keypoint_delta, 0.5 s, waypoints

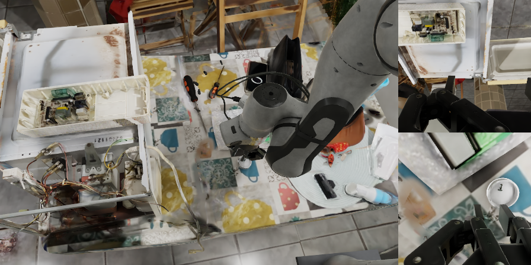R 164 840 346, -3 100 0, 85 2 -53, 28. L -416 322 251, -3 87 49, -100 2 -9, 89. Camera 904, 4 89 45, 100 -4 0

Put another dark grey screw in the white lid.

R364501478500500466505498502 L500500500496500500504500500
